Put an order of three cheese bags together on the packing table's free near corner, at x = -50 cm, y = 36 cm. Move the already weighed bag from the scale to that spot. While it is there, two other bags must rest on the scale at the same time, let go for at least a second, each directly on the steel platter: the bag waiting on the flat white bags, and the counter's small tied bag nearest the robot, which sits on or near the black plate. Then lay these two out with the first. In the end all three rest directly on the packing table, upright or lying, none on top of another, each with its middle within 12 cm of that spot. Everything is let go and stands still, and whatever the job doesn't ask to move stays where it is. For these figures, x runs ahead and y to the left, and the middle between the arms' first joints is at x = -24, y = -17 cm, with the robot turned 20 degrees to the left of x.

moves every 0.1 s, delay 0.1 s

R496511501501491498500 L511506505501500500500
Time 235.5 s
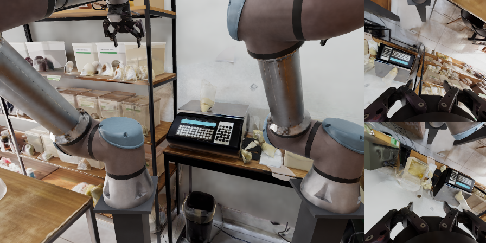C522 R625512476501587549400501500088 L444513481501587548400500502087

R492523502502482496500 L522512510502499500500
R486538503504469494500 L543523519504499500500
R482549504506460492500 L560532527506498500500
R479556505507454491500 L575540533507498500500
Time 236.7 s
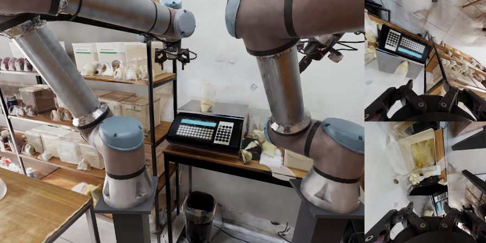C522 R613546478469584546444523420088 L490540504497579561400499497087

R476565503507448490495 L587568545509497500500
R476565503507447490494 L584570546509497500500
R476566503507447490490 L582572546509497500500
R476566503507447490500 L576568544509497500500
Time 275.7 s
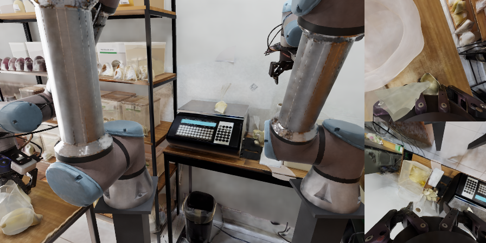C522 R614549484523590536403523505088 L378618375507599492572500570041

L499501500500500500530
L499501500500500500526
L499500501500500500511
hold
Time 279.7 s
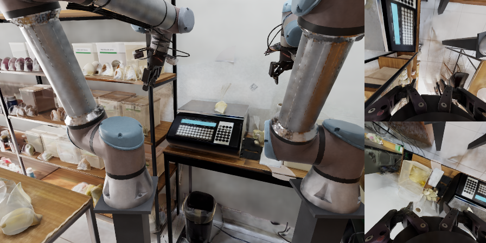C522 R614549484523590536403523505088 L464557490468594514466503406070

L618496529503552505500
L618496529503550504500
L617499531503550504500
L617501533503551505500
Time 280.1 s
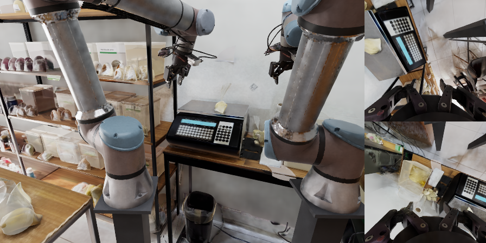C522 R614549484523590536403523505088 L491556498474592529430502429070

L615505537503552504505
L614509540504553504505
L610515545504552503513
L606521549505551502513
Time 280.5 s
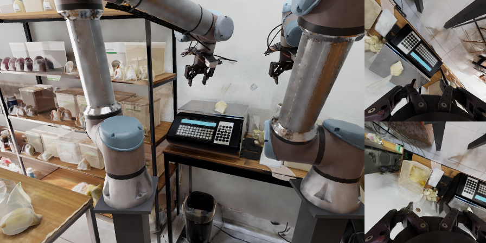C522 R614549484523590536403523505088 L519557507486591540406501465072

L594529550505546501514
L583535550504542501512
L561538544503530500506
L543540538502519500500
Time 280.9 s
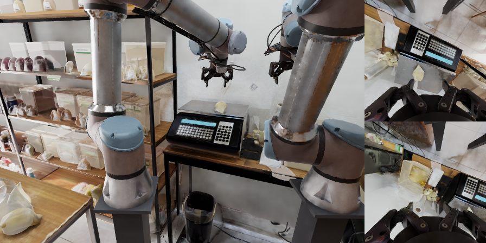C522 R614549484523590536403523505088 L543563519502589545400500504085

L525531527501511500500
L514522517501505500500
L506513510
L502507505
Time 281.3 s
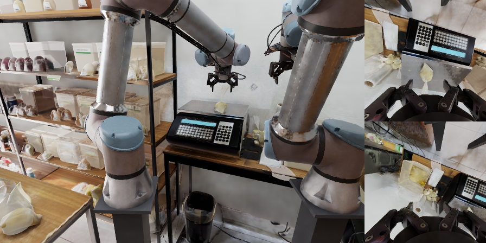C522 R614549484523590536403523505088 L551571527508588546401500516087

L501503503
L500502502
hold
hold
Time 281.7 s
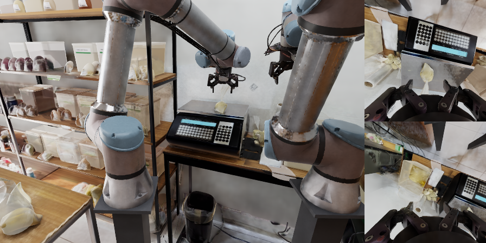C522 R614549484523590536403523505088 L551572527508588546401500517087

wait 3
L500510505
L501521511
L502535518
L504546523
L504550525
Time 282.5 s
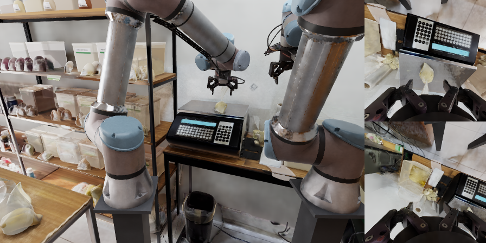C522 R614549484523590536403523505088 L551576530508588546401500517087

L505551525
L504545522
L504539519
L503533517
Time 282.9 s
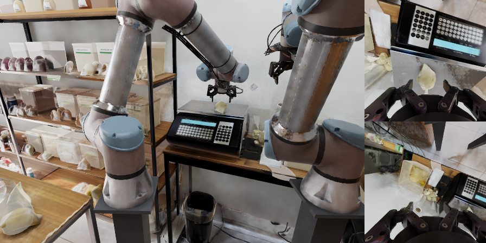C522 R614549484523590536403523505088 L552588536508588546401500517087

L503528515
L502520510
L502513506
L501507503500499500460
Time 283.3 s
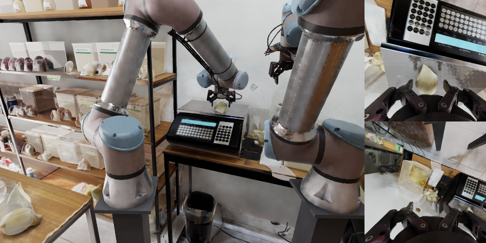C522 R614549484523590536403523505088 L553595540508588546401500517087

L501504502500499500460
L501502501500499500460
hold
L500500500500500500460
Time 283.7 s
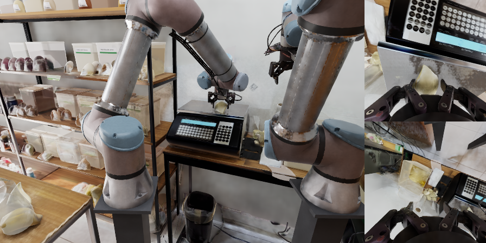C522 R614549484523590536403523505088 L553596540508588546401500516068

L500500499500500500460
L500500499500500500460
L500500499500500500460
L499488496500500500460
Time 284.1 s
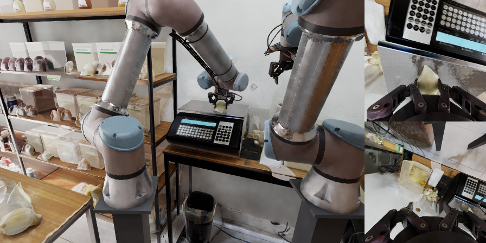C522 R614549484523590536403523505088 L553596540508588547401500516057

L497475494
L490458485
L484442478500499500490
L467442462500487500490
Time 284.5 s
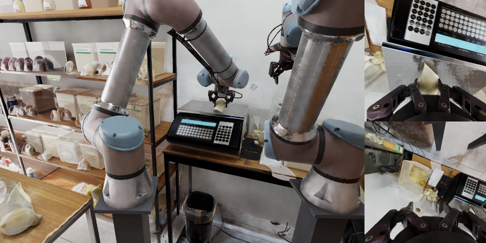C522 R614549484523590536403523505088 L552592539507588546401500516057

L452446449500475500490
L437457437500463500490
L427467429500456500490
L417476428501452500490
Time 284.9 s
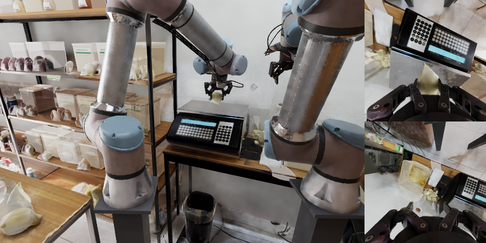C522 R614549484523590536403523505088 L542579528499589546400500498057

L410481430501449500490
L403486436501450500490
L397488441501450500490
L393491448501452500490
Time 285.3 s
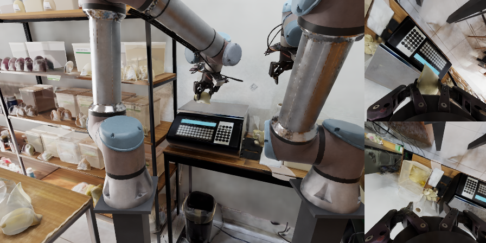C522 R614549484523590536403523505088 L522575510481589542409500458057

L390493454501454500490
L387495460501454500490
L386496464500455500490
L386497466500455500490
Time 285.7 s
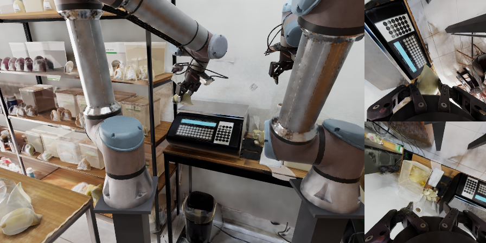C522 R614549484523590536403523505088 L496573499466588532432500427057

L386497467500455500490
L386499465500455500490
L387500463500455500490
L389502459500455500490
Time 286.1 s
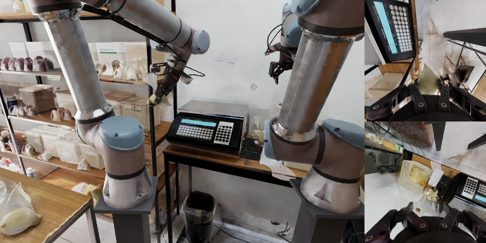C522 R614549484523590536403523505088 L469572491456588517464500407057

L390503455500454500490
L393506449500453500490
L396508444500451500490
L401511437500450500490
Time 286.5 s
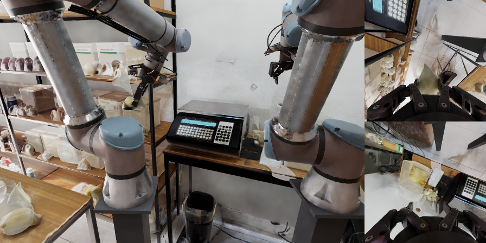C522 R614549484523590536403523505088 L442573480453588499501500400057

L405514432500448500490
L411517425500447500490
L417520420500446500490
L423523415500448500490
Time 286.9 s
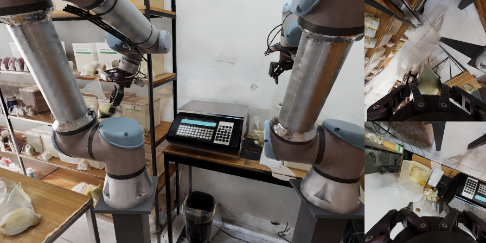C522 R614549484523590536403523505088 L419577464458588480543500410056

L428525411500450500490
L435527407500452500490
L440528404500453500490
L450529403500457500490
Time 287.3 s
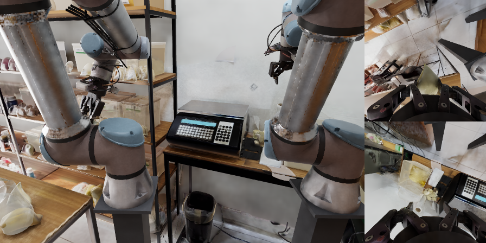C522 R614549484523590536403523505088 L401582443470588464576500435056

L459529402500460500490
L472529404500466500490
L482529405500471500490
L492529406500476500490
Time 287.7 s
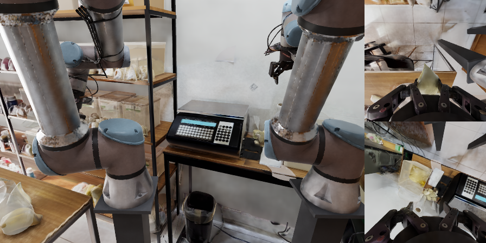C522 R614549484523590536403523505088 L391590420484588456593499464056

L499530407501480500490
L503536418501484500490
L505542429501487500490
L504549450500491500490
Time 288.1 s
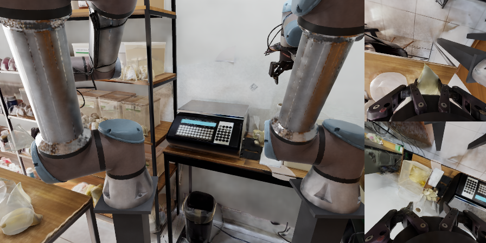C522 R614549484523590536403523505088 L390597398492588454598499482056

L503553468500494500490
L502549482500497500490
L501543490
L501534495
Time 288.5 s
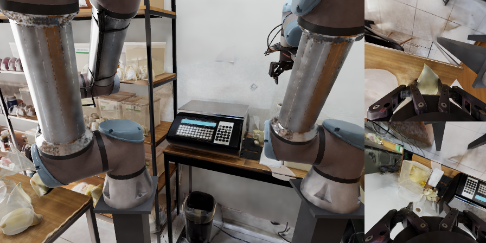C522 R614549484523590536403523505088 L391609389495588453599500488056

L501528497
L501519499
L500512499
L500506500500500500531
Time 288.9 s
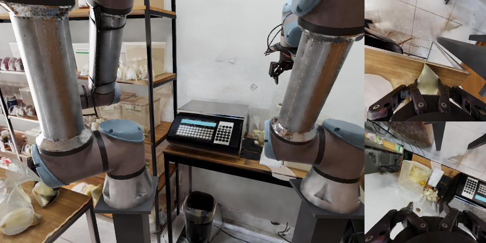C522 R614549484523590536403523505088 L391616388495588453599500488056

L500503500500500500531
L500502500500500500531
L500501500500500500531
L500501499500500500527
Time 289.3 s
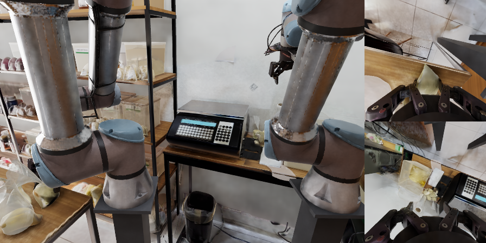C522 R614549484523590536403523505088 L391617388495588453599500488067

L500500500500500500513
hold
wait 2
L500489505
L501478511
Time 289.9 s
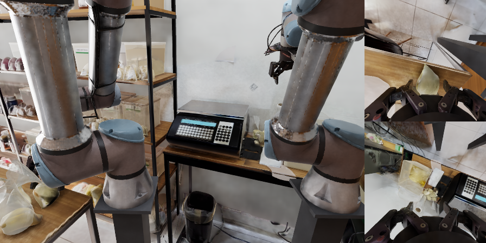C522 R614549484523590536403523505088 L391617388495588453599499488087

L502460521
L503445530
L505433536
L505425540
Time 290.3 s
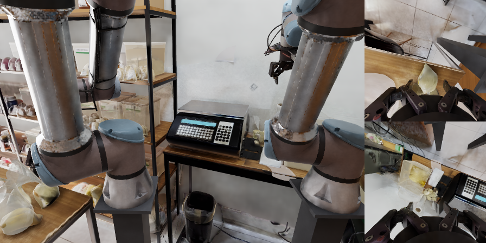C522 R614549484523590536403523505088 L391610392495588453599499488087

L506424540
L506424539
L505434534
L505443529
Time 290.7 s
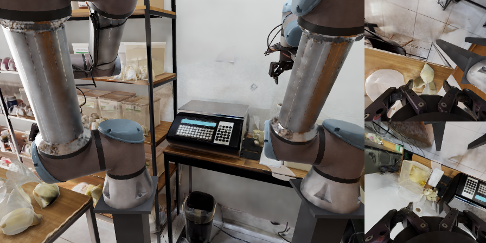C522 R614549484523590536403523505088 L392592401495588453599499488087

L503460520
L502474513
L501485507
L501493504
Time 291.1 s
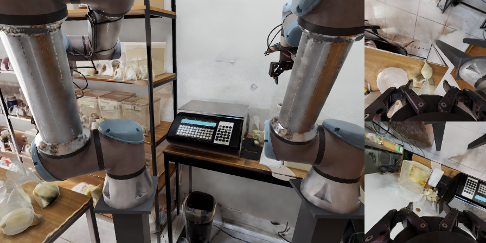C522 R614549484523590536403523505088 L393581407495588453599499488087

L501496502
L500498502
hold
hold
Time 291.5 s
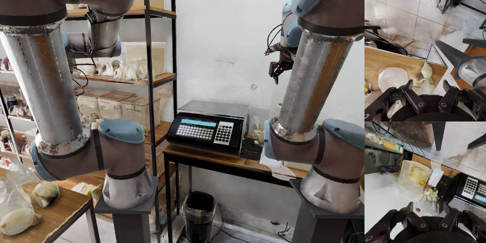C522 R614549484523590536403523505088 L393580407495588453599499488087

hold
hold
hold
hold
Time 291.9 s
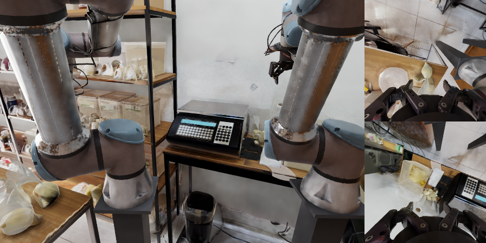C522 R614549484523590536403523505088 L393580408495588453599500488087

hold
hold
hold
hold
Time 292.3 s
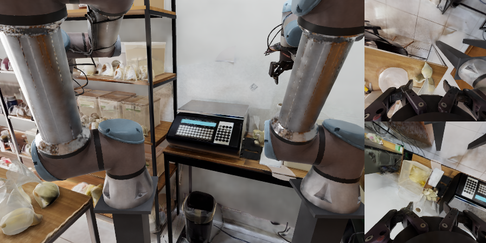C522 R614549484523590536403523505088 L393580408495588453599500488087

hold
hold
hold
hold
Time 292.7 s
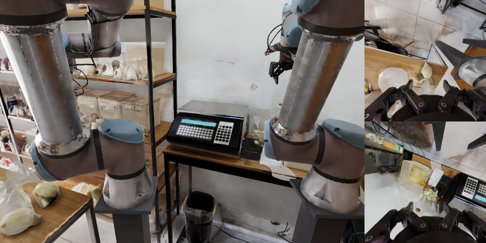C522 R614549484523590536403523505088 L393580408495588453599500488087

done
